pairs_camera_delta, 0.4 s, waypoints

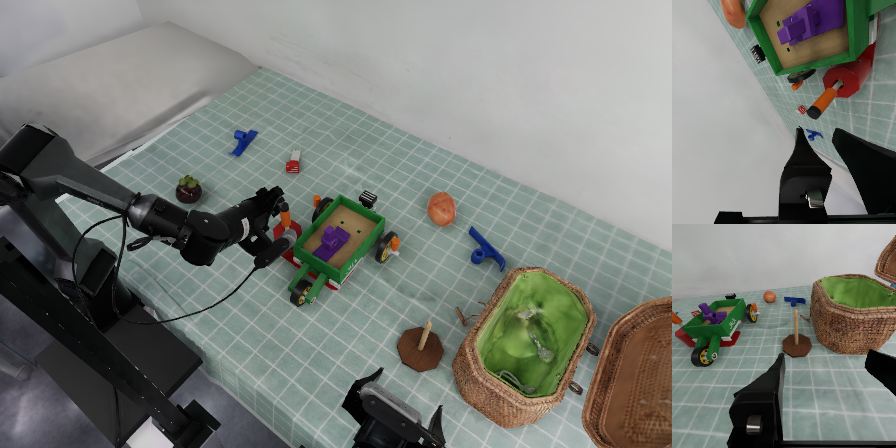R 109 266 685, 49 -36 79, 83 48 -29, 99. L -126 -35 857, 32 -27 91, -71 57 42, 39. Camera 826, -1 -62 -79

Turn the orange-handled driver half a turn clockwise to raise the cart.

R: position x=+0 y=+0 z=+0 | L: position x=+5 y=-9 z=-7 rotation rx=-18.8 ry=+2.2 rz=-47.2 grip=+1
